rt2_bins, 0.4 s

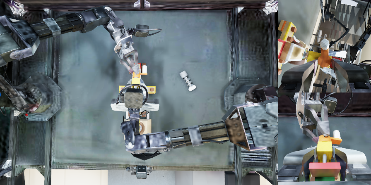R 52 23 171, 88 -1 -48, -1 -100 0, 27. L 97 26 164, -86 -48 -15, -2 -26 97, 25. Camera -1 1 700, 4 2 -100, 1 -100 -2

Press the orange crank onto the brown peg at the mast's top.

0 128 129 127 128 128 127 80 127 128 128 128 128 128 255
